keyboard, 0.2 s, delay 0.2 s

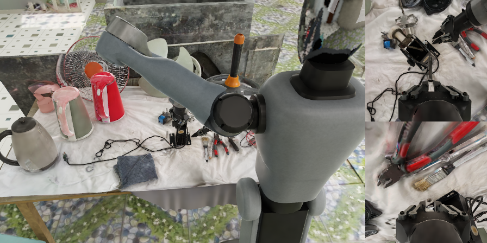R 61 1028 1106, -64 71 31, -59 -19 -78, 20. L -23 869 982, -8 97 24, 76 21 -61, 13. Camera 1040, 0 65 76, 100 0 0

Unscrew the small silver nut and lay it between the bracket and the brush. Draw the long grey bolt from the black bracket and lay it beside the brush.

R> d15 r19 s6 L> d15 i1 q3 x13
